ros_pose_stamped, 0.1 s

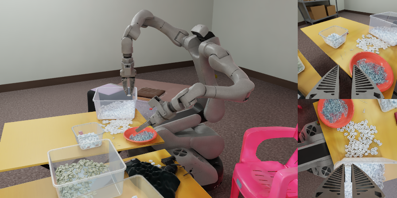R 462 -76 196, -2 -1 -100, 95 -30 -1, 19. L 517 310 125, 52 -56 -65, -73 -68 0, 39. Camera 974 1683 822, -33 -88 -34, -94 35 0
right_pose: {position: {x: 0.4620, y: -0.0760, z: 0.1963}, orientation: {x: -0.806, y: -0.591, z: 0.010, w: 0.002}}
right_gripper: {position: 0.0193}
left_pose: {position: {x: 0.5171, y: 0.3099, z: 0.1248}, orientation: {x: 0.833, y: -0.362, z: 0.384, w: 0.168}}
left_gripper: {position: 0.0386}

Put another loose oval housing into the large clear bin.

right_pose: {position: {x: 0.4576, y: -0.1365, z: 0.1922}, orientation: {x: -0.802, y: -0.597, z: 0.002, w: 0.000}}
right_gripper: {position: 0.0135}
left_pose: {position: {x: 0.5171, y: 0.3099, z: 0.1249}, orientation: {x: 0.833, y: -0.362, z: 0.384, w: 0.168}}
left_gripper: {position: 0.0400}
